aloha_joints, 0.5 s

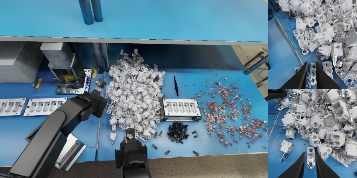R joints -15 2 23 -89 -3 -18 58, 503 -92 43, 71 6 -70, 8 -100 0, 20. L joints 53 4 -25 28 15 -19 -39, 673 10 41, 53 -37 -76, -56 -83 1, 16. Camera 432 -68 553, 50 -10 -86, -7 -99 8
[0.931, 0.075, -0.435, 0.485, 0.255, -0.328, -0.683, 0.16, -0.259, 0.026, 0.401, -1.558, -0.056, -0.319, 1.010, 0.20]

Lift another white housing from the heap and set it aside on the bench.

[0.952, 0.077, -0.440, 0.442, 0.253, -0.353, -0.659, 0.16, -0.251, 0.025, 0.401, -1.541, -0.062, -0.318, 0.983, 0.19]
